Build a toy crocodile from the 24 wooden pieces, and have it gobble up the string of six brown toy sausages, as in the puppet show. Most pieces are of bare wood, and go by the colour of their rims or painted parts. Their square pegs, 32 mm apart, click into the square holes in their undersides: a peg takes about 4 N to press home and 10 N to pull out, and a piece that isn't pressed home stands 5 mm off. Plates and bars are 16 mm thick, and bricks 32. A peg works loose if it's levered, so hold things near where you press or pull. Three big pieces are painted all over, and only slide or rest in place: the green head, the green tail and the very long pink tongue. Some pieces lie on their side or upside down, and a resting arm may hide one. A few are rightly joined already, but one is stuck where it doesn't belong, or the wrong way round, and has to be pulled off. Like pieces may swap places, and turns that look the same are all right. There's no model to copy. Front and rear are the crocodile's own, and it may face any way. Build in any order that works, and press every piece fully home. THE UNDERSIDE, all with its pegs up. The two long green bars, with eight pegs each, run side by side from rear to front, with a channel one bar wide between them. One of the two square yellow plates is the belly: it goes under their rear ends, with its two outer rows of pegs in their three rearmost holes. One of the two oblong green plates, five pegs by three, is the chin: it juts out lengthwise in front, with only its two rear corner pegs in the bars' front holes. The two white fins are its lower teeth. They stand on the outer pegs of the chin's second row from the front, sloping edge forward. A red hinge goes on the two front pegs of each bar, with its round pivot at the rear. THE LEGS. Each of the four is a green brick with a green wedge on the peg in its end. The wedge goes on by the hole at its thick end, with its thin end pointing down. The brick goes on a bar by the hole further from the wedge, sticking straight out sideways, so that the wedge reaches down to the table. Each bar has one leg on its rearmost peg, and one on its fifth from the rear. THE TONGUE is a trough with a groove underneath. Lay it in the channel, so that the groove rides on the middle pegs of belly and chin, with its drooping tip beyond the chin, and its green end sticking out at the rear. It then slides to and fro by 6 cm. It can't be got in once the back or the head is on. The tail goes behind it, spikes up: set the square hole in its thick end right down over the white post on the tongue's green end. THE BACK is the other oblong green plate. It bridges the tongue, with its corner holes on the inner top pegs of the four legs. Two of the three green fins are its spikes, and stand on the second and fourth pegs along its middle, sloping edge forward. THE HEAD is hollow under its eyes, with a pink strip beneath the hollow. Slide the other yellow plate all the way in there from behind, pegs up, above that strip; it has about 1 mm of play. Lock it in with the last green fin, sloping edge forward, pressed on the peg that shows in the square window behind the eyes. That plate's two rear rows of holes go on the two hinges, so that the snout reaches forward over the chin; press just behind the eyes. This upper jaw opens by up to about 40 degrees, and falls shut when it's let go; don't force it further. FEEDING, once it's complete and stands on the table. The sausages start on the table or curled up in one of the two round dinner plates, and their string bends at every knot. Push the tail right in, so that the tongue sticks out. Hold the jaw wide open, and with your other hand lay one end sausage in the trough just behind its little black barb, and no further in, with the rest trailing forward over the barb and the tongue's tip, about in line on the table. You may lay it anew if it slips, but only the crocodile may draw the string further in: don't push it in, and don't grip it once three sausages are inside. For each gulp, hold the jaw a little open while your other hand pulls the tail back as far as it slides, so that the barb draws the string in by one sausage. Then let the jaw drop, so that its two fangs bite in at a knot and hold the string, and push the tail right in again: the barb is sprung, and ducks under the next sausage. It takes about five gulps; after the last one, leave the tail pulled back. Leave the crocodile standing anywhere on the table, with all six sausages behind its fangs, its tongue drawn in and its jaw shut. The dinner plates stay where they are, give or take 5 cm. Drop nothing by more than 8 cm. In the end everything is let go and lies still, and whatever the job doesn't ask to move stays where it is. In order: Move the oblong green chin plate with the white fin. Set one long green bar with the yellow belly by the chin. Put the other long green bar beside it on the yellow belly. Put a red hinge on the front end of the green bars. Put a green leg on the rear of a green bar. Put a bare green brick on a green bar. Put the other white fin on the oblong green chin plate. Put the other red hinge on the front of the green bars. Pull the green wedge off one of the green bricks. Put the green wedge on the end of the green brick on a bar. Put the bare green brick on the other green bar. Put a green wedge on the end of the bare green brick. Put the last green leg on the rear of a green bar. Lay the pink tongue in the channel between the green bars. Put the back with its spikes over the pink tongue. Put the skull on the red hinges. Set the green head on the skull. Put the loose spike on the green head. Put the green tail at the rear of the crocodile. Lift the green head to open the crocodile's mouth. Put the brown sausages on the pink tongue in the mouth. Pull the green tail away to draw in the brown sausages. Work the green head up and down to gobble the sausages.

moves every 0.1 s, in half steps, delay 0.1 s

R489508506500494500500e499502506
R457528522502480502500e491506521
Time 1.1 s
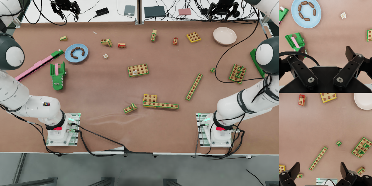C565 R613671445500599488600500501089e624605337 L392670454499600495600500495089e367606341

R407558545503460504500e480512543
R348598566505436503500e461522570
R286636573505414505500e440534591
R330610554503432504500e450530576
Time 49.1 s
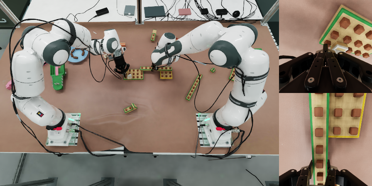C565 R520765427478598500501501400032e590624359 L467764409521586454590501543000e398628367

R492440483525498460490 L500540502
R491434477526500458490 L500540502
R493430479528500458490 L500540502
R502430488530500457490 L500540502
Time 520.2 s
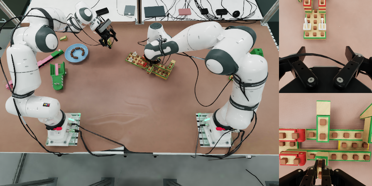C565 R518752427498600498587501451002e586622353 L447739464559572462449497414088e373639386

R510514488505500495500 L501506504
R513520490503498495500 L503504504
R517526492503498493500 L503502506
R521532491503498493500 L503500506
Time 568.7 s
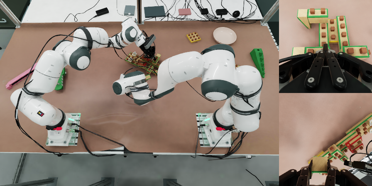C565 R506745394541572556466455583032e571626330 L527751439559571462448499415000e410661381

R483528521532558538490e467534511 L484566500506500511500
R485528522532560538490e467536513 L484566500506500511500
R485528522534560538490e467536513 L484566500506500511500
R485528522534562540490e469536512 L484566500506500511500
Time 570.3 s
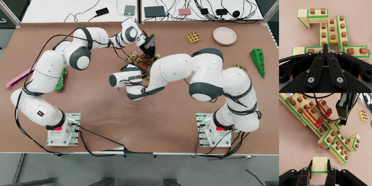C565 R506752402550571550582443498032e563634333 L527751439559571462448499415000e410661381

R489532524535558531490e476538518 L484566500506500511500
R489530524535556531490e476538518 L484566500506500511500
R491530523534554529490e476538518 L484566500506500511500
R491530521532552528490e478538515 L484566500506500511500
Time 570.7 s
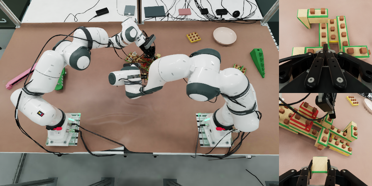C565 R506753403552571548586460467032e562636334 L527751439559571462448499415000e410661381

R491530521530550526490e478538515 L484566500506500511500
R491530520530548524490e478538515 L484566500506500511500
R491528520527546522490e478536515 L484566500506500511500
R490528518525542521490e480536515 L484566500506500511500
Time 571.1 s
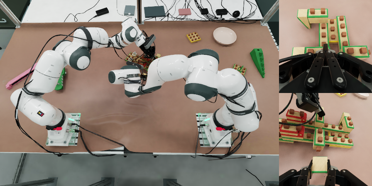C565 R506754405553571546579478443032e561638335 L527751439559571462448499415000e410661381

R491528520523538519490e480534515 L484566500506500511500
R491526520523534517490e482534515 L484566500506500511500
R490526518520532513490e482532515 L484566500506500511500
R490526516518528512490e482532515 L484566500506500511500
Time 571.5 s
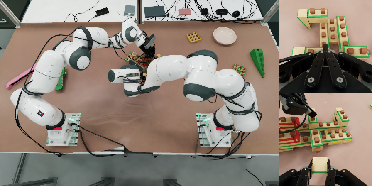C565 R505755406554571545570491429032e560639335 L527751439559571462448499415000e410661381

R490526516514524510490e484530514 L484566500506500511500
R492526515511520508490e486528514 L484566500506500511500
R494524515509514507490e488526512 L484566500506500511500
R494522513507510503490e488524512 L484566500506500511500
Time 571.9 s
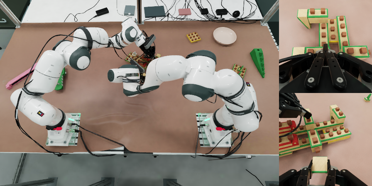C565 R505756406555571544564498423032e559640335 L527751439559571462448499415000e410661381

R492520513504508501490 L484566500506500511500
R492522511504506501490 L484566500506500511500
R492522511502506502490 L484566500506500511500
R493520511 L484564500506500511500
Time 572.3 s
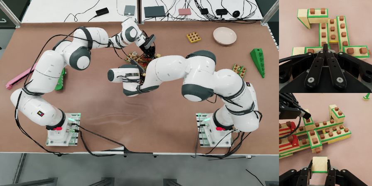C565 R505757407555571544563499422032e559641336 L527751439559571462448499415000e410661381

R495516507 L484566500506500511500
R496508503 L484566500506500511500
R497502496 L484566500506500511500
R499496494 L484566500506500511500
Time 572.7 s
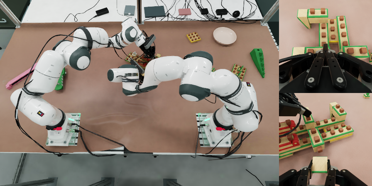C565 R504759408556571543562499421032e558644337 L527751439559571462448499415000e410661381

R499494496 L484566500506500511500
R502494498 L484564500506500511500
R504494497 L484566500506500511500
R504496499 L484566500506500511500
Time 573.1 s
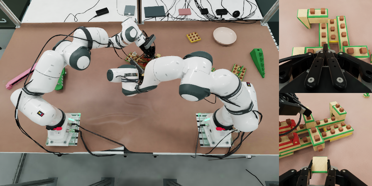C565 R504759408556571543562500421032e558644337 L527751439559571462448499415000e410661381

R504496499 L484566500506500511500
R504496499 L484566500506500511500
R504496499 L484566500506500511500
R504496499 L484566500506500511500
R504496499 L484566500506500511500
R504496499 L484566500506500511500
R506498499 L484566500506500511500
R506500499 L484566500506500511500
R504500499 L484566500506500511500
L484566500506500511500
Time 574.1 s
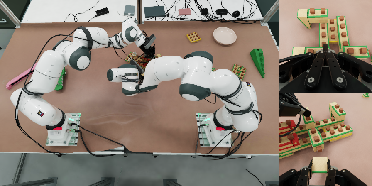C565 R504759408556571543561499421032e558643337 L527751439559571462448499415000e410661381

L484566500506500511500
L484566500506500511500
L484566500506500511500
R501508506 L484566500506500511500
R505514509502500500490 L484566500506500511500
R508518513 L484566500506500511500
R506520517 L484566500506500511500
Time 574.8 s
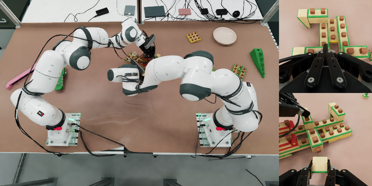C565 R506759408557571542561498421032e558643337 L527751439559571462448499415000e410661381

R503518518 L484566500506500511500
R501518520 L484566500506500511500
R499518522 L484566500506500511500
R499518524 L484566500506500511500
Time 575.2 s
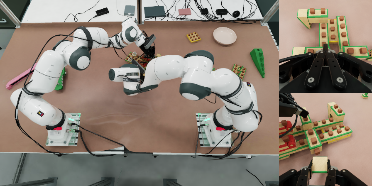C565 R507760409557571542561498421032e558643338 L527751439559571462448499415000e410661381

R497516521 L484566500506500511500
R495516519 L484566500506500511500
R492514515 L484566500506500511500
R492512513504496499490 L484566500506500511500
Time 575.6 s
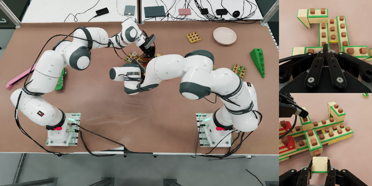C565 R508761410557571541560498420032e558643339 L527751439559571462448499415000e410661381

R492512513504496499490 L484566500506500511500
R492512513504496499490 L484566500506500511500
R492512513504496499490 L484566500506500511500
R494508513 L484566500506500511500
R493506511 L484566500506500511500
R493506511 L484566500506500511500
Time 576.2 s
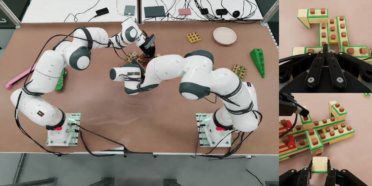C565 R508762410556571542561499421032e558643339 L527751439559571462448499415000e410661381

R495506507 L484566500506500511500
R495506507 L484566500506500511500
R495506507 L484566500506500511500
R495506505 L484566500506500511500
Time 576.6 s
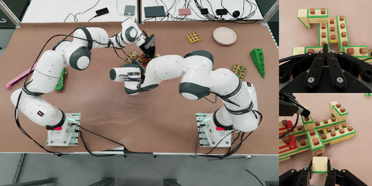C565 R507762411556571543562499421032e558644339 L527751439559571462448499415000e410661381

R495506505 L484566500506500511500
R497508508 L484566500506500511500
R500512514 L484566500506500511500
R503512518 L484566500506500511500
R505512521 L484566500506500511500
R507510521 L484566500506500511500
R509510519 L484566500506500511500
R508510513 L484566500506500511500
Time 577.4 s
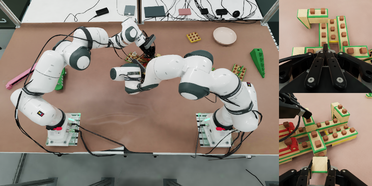C565 R508762413556570544562500421032e558644339 L527751439559571462448499415000e410661381

R509510509 L484566500506500511500
R513510508 L484566500506500511500
R515510506 L484566500506500511500
R521510503 L484566500506500511500
R526510500 L484566500506500511500
R530510498 L484566500506500511500
R536510495 L484566500506500511500
R536510495 L484566500506500511500
R536510495 L484566500506500511500
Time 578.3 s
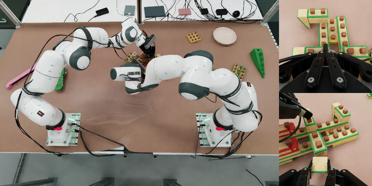C565 R508762413555570545562500422032e558644339 L527751439559571462448499415000e410661381

R538510497500488500490 L484566500506500511500
R540510498500472500490 L484566500506500511500
R542508498500460500490 L484566500506500511500
R546506499498454498490 L484566500506500511500
